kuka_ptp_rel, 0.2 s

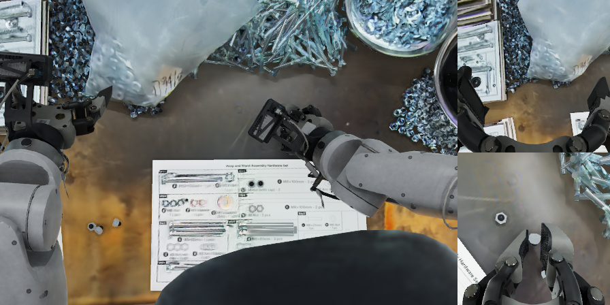R joints -24 -44 -18 -99 -39 25 16, 425 -101 35, 60 40 -69, 73 -62 28, 13. L joints 88 -84 -92 -126 78 -8 -63, 462 235 241, 81 -14 -57, -18 -98 -2, 121. Camera 190 25 1047, 18 -2 -98, -12 -99 0

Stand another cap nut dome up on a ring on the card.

R: PTP_REL {A1 2.24, A2 -1.19, A3 0.09, A4 -4.17, A5 1.52, A6 3.56, A7 9.65}
R: GRIP(0.0)
